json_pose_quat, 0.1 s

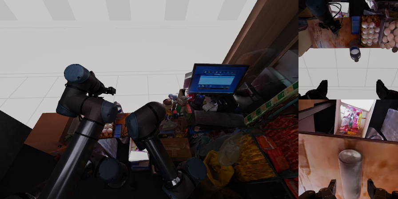R 423 154 67, 56 3 -83, -16 98 -7, 60. L 380 293 614, 48 -2 -88, 0 100 -2, 87. Camera -118 37 1161, 64 -2 -77, -2 -100 1
{"right": {"position": [0.423, 0.154, 0.067], "rotation": [0.291, -0.087, 0.953, -0.008], "gripper": 0.060}, "left": {"position": [0.380, 0.293, 0.614], "rotation": [0.246, -0.003, 0.969, -0.010], "gripper": 0.087}}

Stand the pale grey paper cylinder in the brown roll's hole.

{"right": {"position": [0.411, 0.150, 0.067], "rotation": [0.423, -0.085, 0.902, 0.021]}}
